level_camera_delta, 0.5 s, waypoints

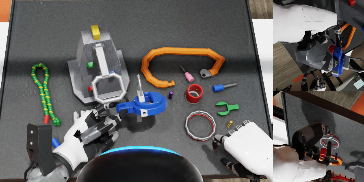R 202 806 225, -39 90 18, -53 -37 76, 24, tips 5 82 182, -5 123 179, -14 82 116, -32 84 115, -51 89 116. L -5 729 297, 82 -32 47, 13 -69 -71, 25, tips -2 -78 183, -12 -121 179, -21 -81 116, -38 -83 114, -56 -87 113. Camera 861, 3 91 42, 100 -3 0

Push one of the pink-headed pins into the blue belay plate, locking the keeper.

R520501509515475465504t500500500i500500500m500500500 L497505498497501500475t500500500i500500500
